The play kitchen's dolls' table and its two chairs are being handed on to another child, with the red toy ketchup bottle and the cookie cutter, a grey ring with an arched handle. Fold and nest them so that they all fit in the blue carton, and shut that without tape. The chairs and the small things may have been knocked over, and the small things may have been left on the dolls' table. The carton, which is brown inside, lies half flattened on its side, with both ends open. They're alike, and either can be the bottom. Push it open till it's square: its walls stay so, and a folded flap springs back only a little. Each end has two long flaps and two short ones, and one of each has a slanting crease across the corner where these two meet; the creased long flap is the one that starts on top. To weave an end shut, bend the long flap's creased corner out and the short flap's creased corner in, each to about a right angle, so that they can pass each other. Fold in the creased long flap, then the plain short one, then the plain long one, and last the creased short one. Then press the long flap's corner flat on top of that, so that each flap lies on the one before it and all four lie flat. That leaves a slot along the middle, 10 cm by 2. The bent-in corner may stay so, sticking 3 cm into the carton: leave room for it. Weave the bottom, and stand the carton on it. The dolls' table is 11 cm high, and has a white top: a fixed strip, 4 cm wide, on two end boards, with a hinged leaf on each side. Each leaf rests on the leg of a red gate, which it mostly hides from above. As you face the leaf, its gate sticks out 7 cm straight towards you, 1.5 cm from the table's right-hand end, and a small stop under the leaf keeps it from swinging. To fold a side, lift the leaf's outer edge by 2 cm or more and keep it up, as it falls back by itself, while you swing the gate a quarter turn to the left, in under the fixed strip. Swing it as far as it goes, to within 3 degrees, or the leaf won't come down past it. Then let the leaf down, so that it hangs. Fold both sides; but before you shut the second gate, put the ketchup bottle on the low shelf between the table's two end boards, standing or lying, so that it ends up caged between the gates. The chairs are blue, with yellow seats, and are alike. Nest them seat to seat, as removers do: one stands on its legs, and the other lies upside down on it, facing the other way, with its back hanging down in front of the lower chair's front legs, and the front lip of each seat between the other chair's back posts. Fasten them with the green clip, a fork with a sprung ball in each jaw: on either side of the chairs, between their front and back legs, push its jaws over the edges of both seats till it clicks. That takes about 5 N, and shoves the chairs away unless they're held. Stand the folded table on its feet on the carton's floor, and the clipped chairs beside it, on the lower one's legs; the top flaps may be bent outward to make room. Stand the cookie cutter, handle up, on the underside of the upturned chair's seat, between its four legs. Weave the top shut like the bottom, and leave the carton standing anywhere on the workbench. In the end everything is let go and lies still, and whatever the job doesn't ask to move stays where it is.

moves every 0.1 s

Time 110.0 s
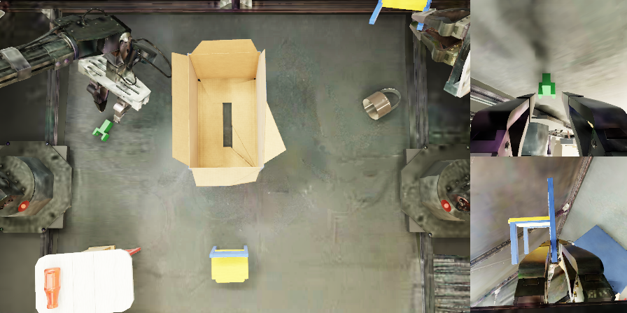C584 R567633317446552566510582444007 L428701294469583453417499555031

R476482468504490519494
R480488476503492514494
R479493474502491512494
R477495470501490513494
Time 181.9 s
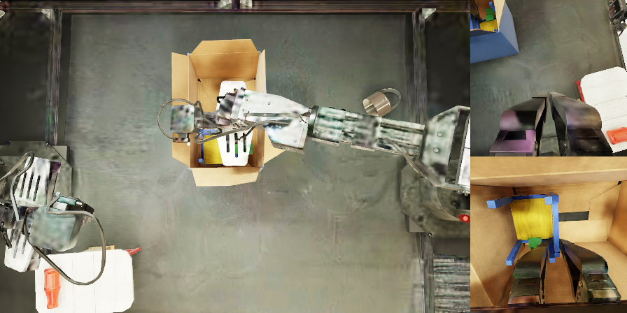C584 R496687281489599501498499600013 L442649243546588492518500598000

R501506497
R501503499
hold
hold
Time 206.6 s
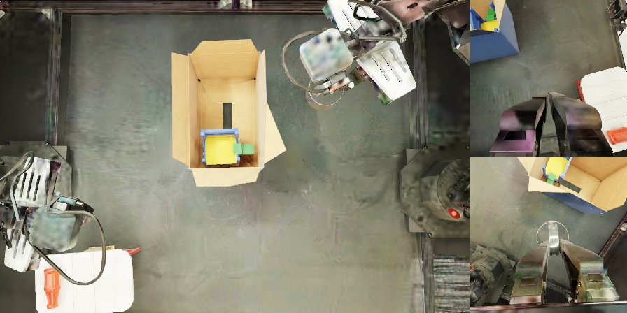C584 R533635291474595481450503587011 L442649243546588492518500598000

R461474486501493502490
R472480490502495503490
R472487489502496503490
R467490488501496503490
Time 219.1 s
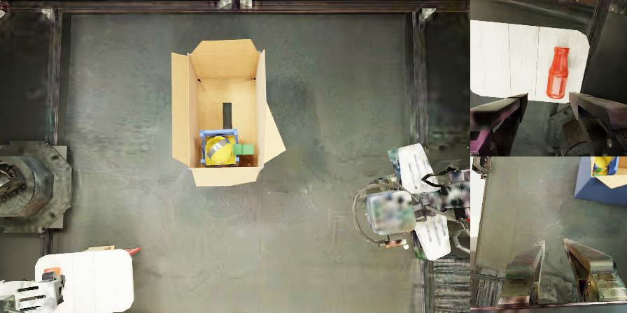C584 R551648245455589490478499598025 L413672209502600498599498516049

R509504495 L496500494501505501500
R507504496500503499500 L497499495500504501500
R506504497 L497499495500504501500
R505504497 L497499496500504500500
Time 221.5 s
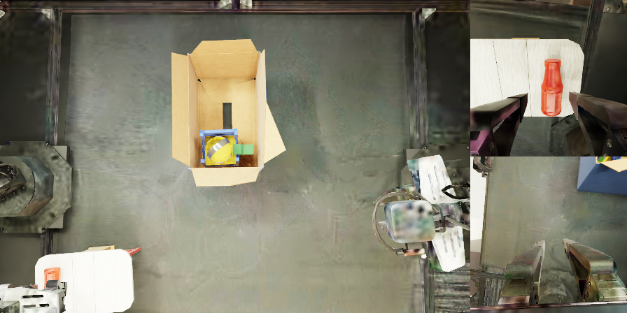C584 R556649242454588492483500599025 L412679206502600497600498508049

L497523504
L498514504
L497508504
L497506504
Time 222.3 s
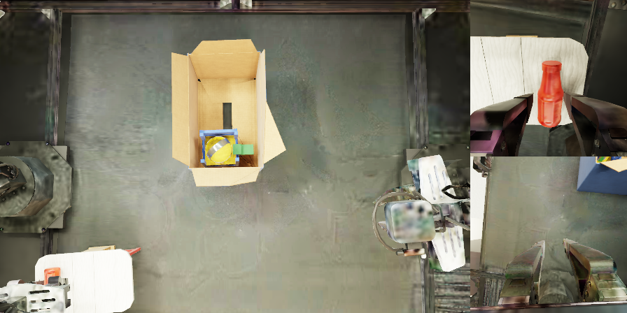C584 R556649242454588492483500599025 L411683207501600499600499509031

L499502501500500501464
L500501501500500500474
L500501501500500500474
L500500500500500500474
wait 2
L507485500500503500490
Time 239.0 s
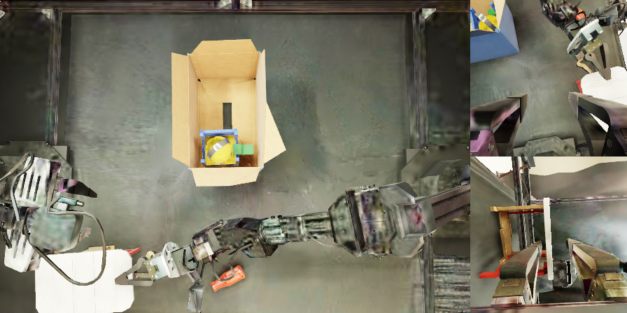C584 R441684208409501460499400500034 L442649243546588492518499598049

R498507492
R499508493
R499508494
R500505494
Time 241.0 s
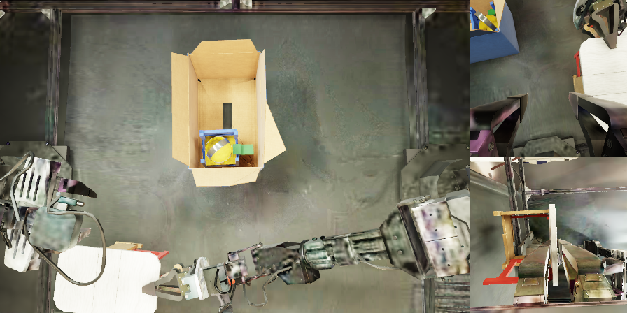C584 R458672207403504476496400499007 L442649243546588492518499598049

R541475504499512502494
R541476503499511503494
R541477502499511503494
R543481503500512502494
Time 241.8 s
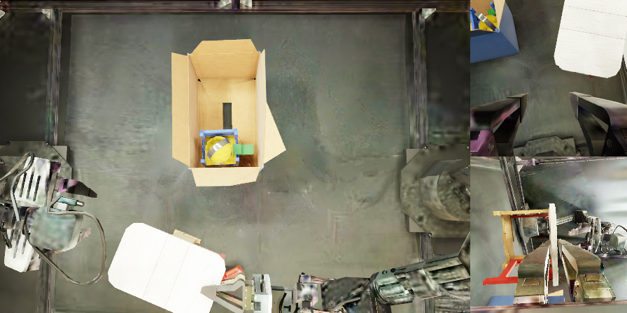C584 R486665209400502505498400501007 L442649243546588492518499598049

R542501503501512501494
R542504504501512501494
R541507503501511501494
R541509504502511501494
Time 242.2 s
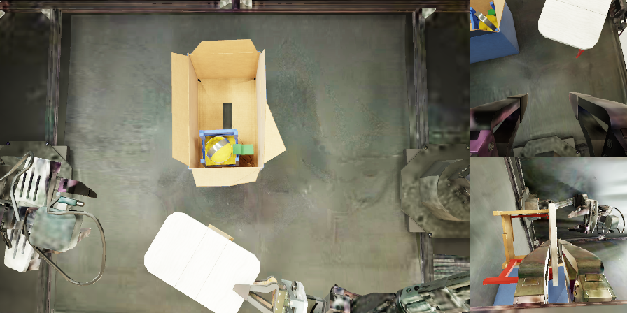C584 R499667209402502519498400502007 L442649243546588492518499598049

R541512504502511501494
R539514503503511500494
R539519503503511499494
R539520503503511500494
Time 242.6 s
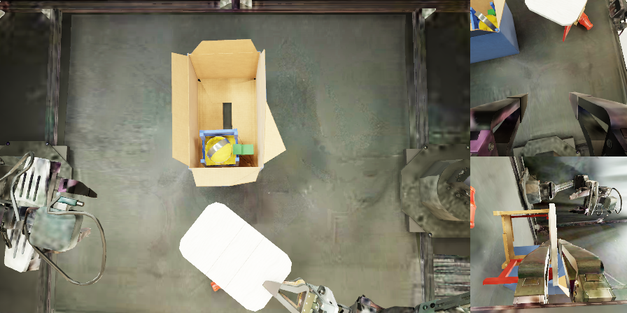C584 R513671210406501533500400503007 L442649243546588492518499598049

R537518504503510500494
R526512503503507500494
R522511503503505499494
R519510504503505499494
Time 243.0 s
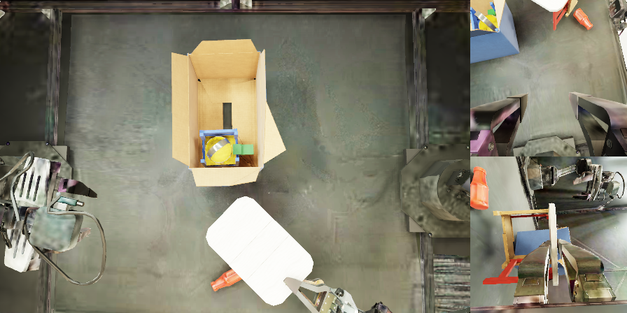C584 R522675211409501542500400503007 L442649243546588492518499598049

R519510503503504499494
R517509502503503500494
R514507502503503500494
R511506502503502500494
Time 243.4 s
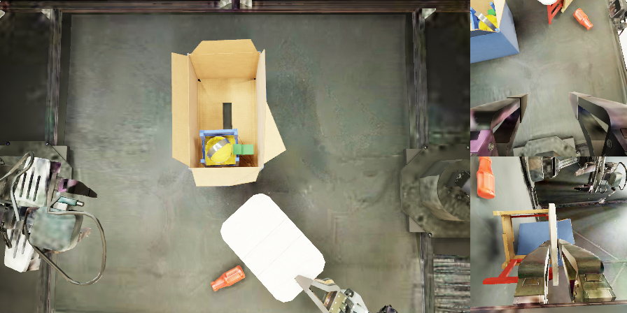C584 R527678212412501547500400503007 L442649243546588492518499598049

R509505501503502500494
R509505501503501500494
R509504500503501500494
R508503499
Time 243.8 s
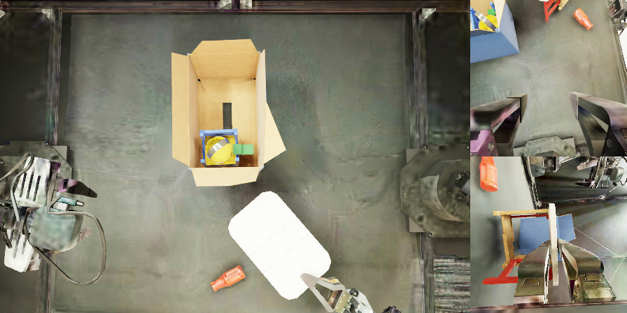C584 R530679212413501550500400502007 L442649243546588492518499598049

R505502500
R502501500
hold
hold
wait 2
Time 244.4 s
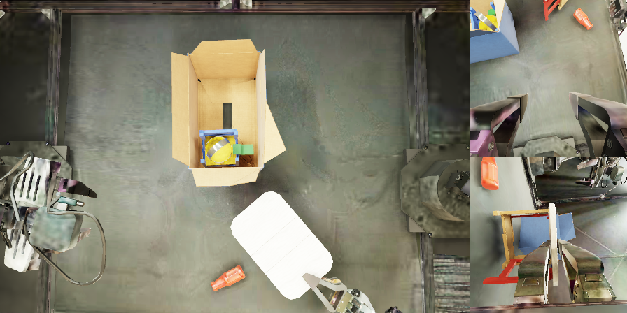C584 R531680212413501550500400502007 L442649243546588492518499598049

hold
hold
hold
hold
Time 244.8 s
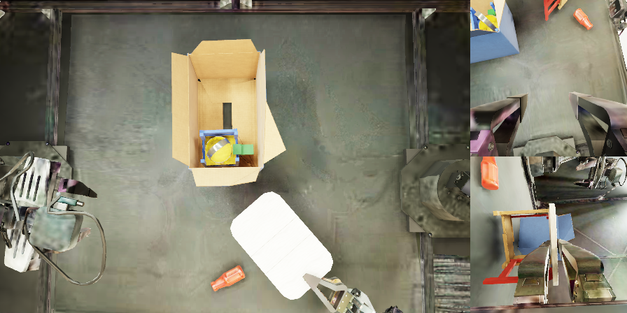C584 R531680212413500549500400501007 L442649243546588492518499598049

hold
hold
R501505502
R501508503
R500510503
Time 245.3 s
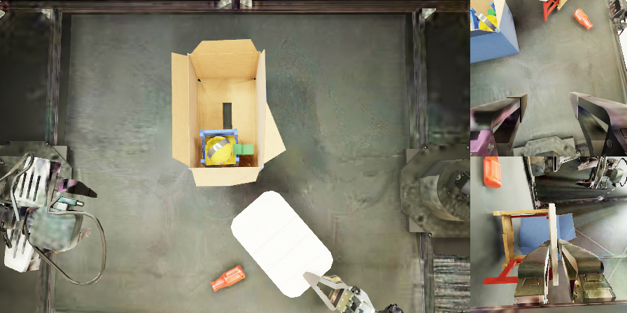C584 R531681212413500549500400500007 L442649243546588492518499598049

R500506502
R499506502
R499507503
R499509504
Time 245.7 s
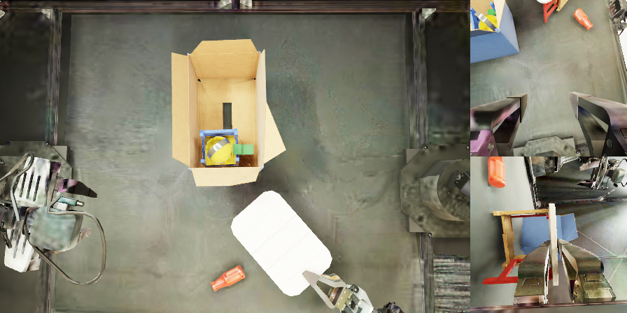C584 R531683213413500548500400499007 L442649243546588492518499598049

R500509503
R500506503
R499504503
R499502503
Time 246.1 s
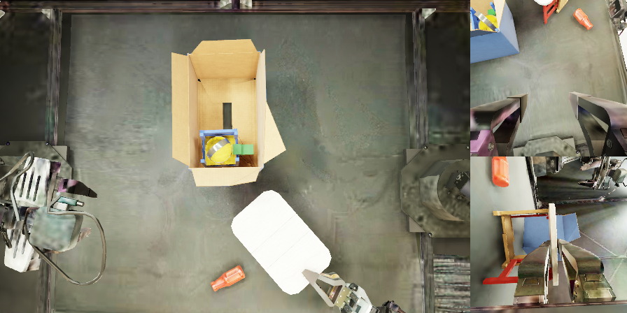C584 R531685213412500548500400499007 L442649243546588492518499598049

R499502503
R499501503
R499501502
R499501502
R499500502
hold
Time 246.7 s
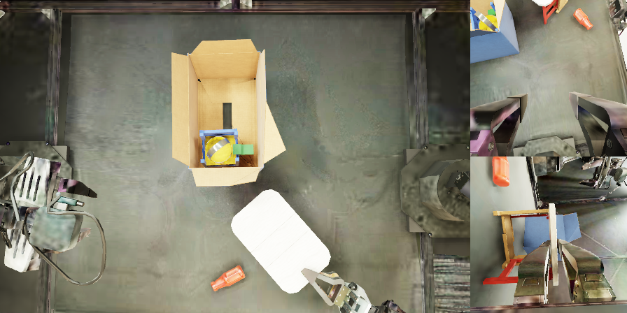C584 R531685213413500549500400500007 L442649243546588492518499598049

hold
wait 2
R500500500499501500530 L509505498495498494492
R500500500499501500530 L518509497491496487492
R500500500500501500521 L525516497489495483485
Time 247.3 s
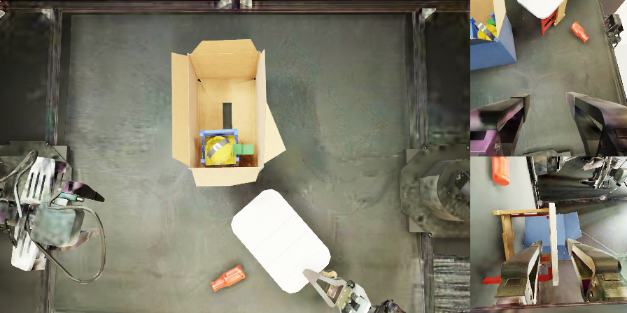C584 R531686214413500549500400500033 L446650241555583487516504599040

L527519497489494483489
R513499492 L528521497489494484481
R526500484499500500500 L528522496490494485486
R527500480 L522519498493495489493
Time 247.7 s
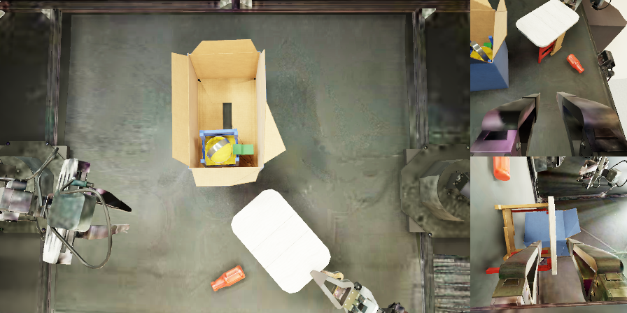C584 R536685212414500550500400500035 L456655240572567482511514598019

R526498485492494499500 L523521498493494490488
R524496494485492498500 L527526497493493489489
R517495498487493498500 L519521497495495492495
R514496501488493498500 L519523496495495492493
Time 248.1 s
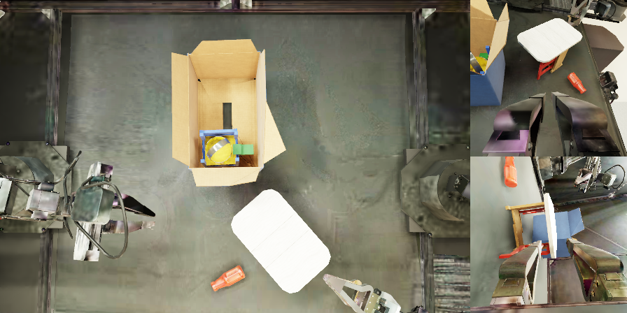C584 R543684209410508543498401514035 L465661239581556483507520598003

R512496504487494498500 L523527496495494491494
R511496503486494498500 L523529496495493492500
R511497503487494498500 L523530496498493491500
R511498503487494498500 L523533496500492492500
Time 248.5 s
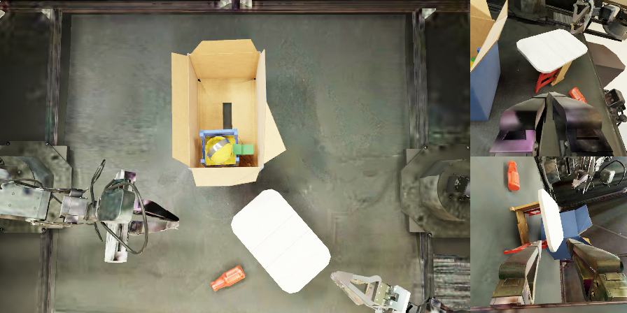C584 R546683211408517536494405530035 L475670237588545487502525597000

R511498503487493498500 L523535497501492491500
R508499501491495498500 L514525499501494494500
R508499501489495498500 L513525500505494493500
R509498502486495498500 L516529499508493492500
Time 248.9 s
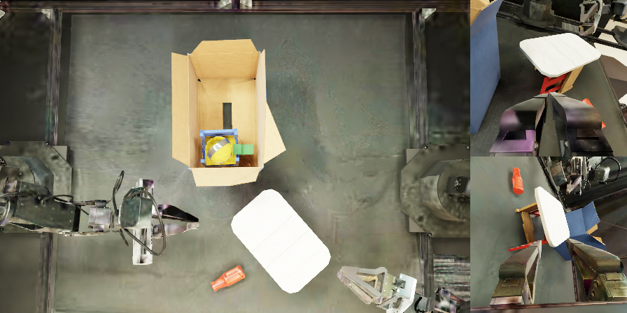C584 R549681213407524529491410543035 L482680236593537496495522597000

R509498502486495498500 L515527497509493492500
R509498502484495498500 L519523497511493490500
R509498503481495497500 L521524498514492488500
R510498503479496497500 L521523498515491486500
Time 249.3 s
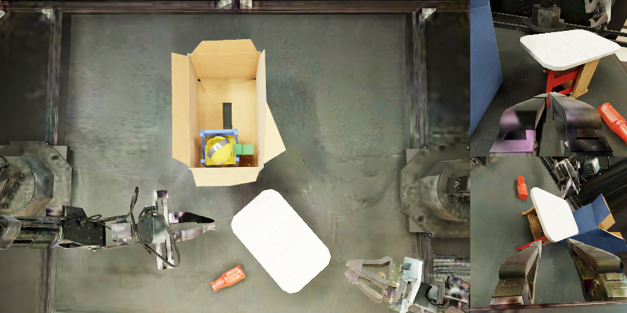C584 R551680215407531519487423562035 L489691235596526509488509599000

R509498503478497497500 L519521498516491485500
R508497503478497497500 L511511499510494490500
R507497503479498497500 L503502501505498495500
R505498503479499498500 L499497502
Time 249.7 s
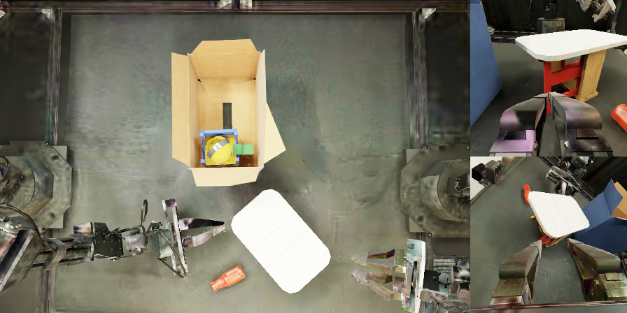C584 R554678216408538507484445582035 L493696234598514517483500599000

R503498504479500498500 L498497503
R501498504479501497500 L499496503
R500498505479502497500 L499497502
R499498505479503497500 L499497502
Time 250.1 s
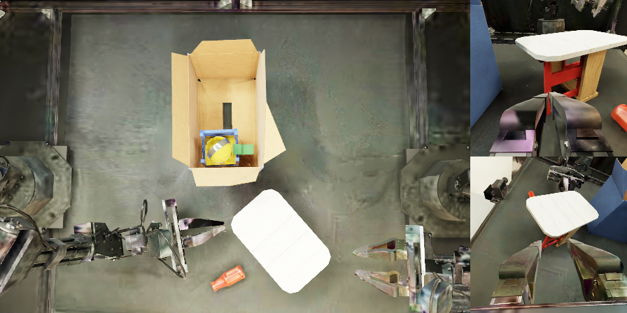C584 R554676218409542498485471595035 L493695234598514517483500599000

R498498504480503498500 L499497502
R496497503480504498500 L499497502
R495497503480505497500 L499498502
R494497503480506497500 L499498501
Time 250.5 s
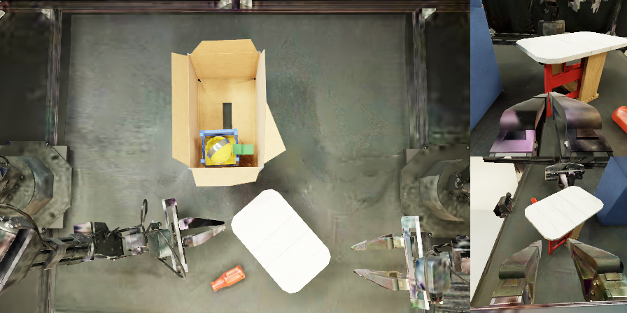C584 R553673220410544493492499600035 L493695234598513517483500599000

R493497504481506497500
R491497503482507497500
R489497503482508497500
R487495502482509497500
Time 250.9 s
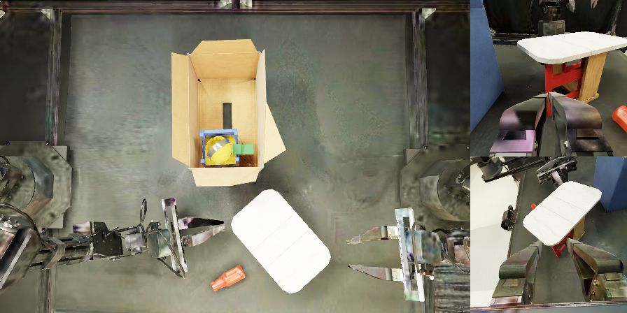C584 R550672223411545492504525597035 L493695234598513517483500599000

R484492500481509498500
R482490500481509498500
R481490500481509498500
R481490500481509499500
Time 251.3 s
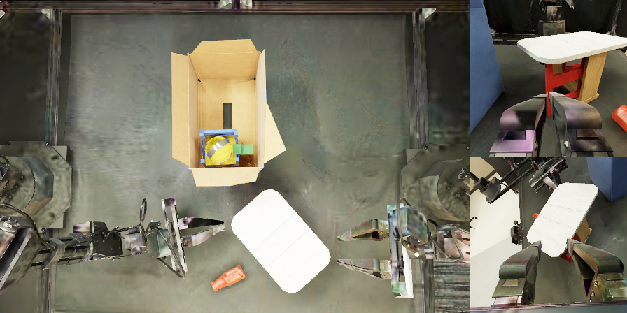C584 R544669225412546493518548586035 L493695234598513517483500599000

R480490499481508499500
R480491500482508498500
R479490501481508498500
R478490501481508498500
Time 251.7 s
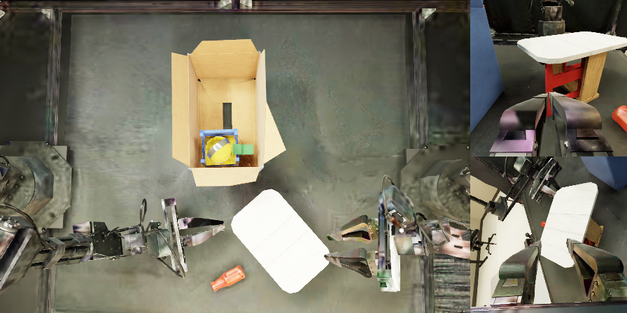C584 R538666227412546492529568568035 L493695234598513517483500599000

R478490501481507499500
R478490501480507499500
R479490501482506499500
R484493499489503499500
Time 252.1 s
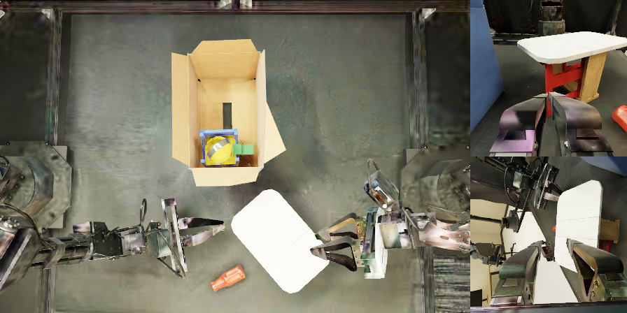C584 R532663229411546490537581545035 L493695234598513517483500599000

R486494498490502499500
R486495498489502499500
R486494500489503499500
R489496499492501499500
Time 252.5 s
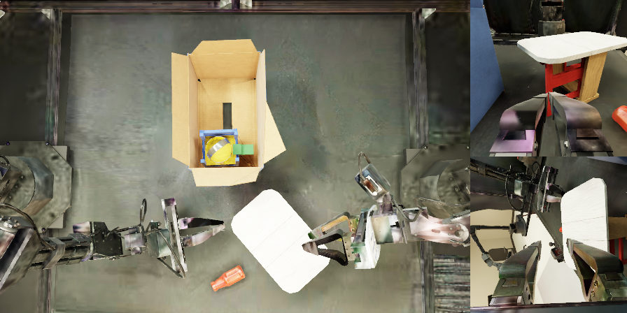C584 R529662230412545488540586532035 L493695234598513517483500599000

R490496498492501499500
R490496499491502499500
R489495501490502499500
R489496501491502499500
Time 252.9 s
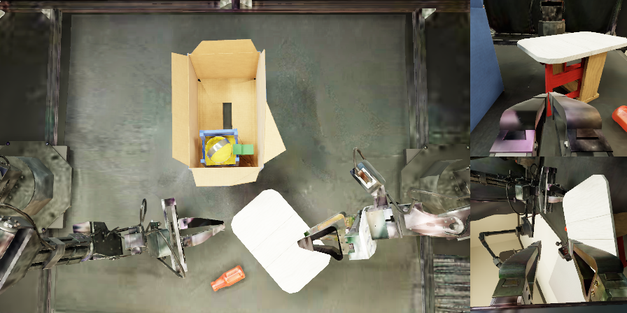C584 R527661231412545487542589519035 L493695234598513517483500599000

R491497499495501500500
R494498497
R495498495
R496498495
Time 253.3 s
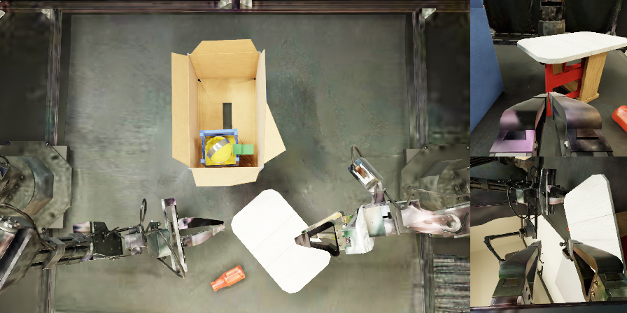C584 R526661232412545487543589515035 L493695234598513517483500599000

R496498495
R496498495
R497499496
R498499497
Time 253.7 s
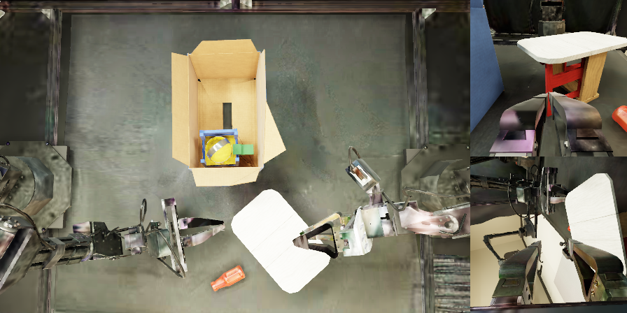C584 R525660231412545486543589516035 L493695234598513517483500599000

R499500498
hold
hold
R498499503491502499500
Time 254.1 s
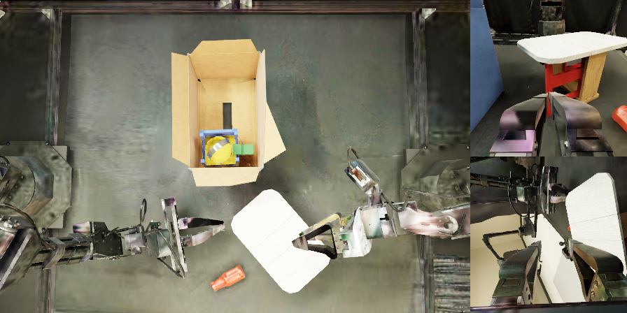C584 R525660231412545485543589515035 L493695234598513517483500599000

R495498506483505498500
R493498512479507497500
R494498515478508497500
R497500514478508496500
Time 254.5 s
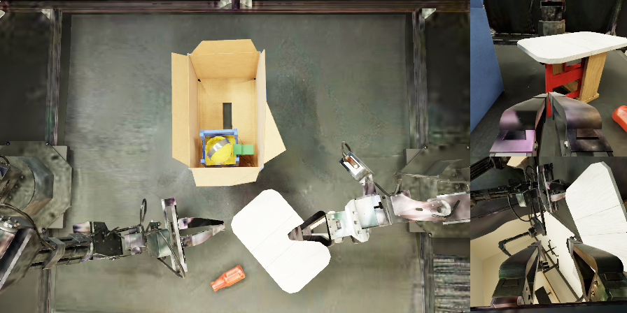C584 R523660233413544480547588490035 L493695234598513517483500599000

R499501515478508496500
R501504515479507495500
R504506516479508495500
R507508516480508494500
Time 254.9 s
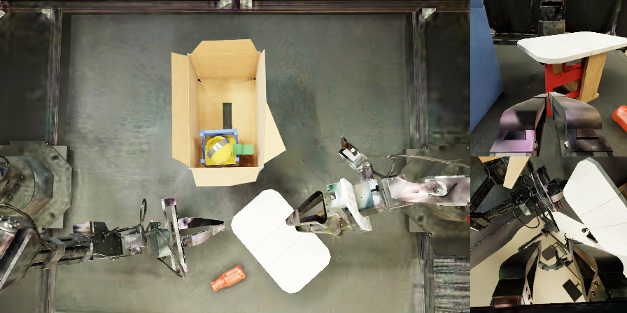C584 R523659238413543476549579463035 L493695234598513517483500599000

R510512516479508494500
R513514516479508494500
R515514516478509494500
R516513516478509493500
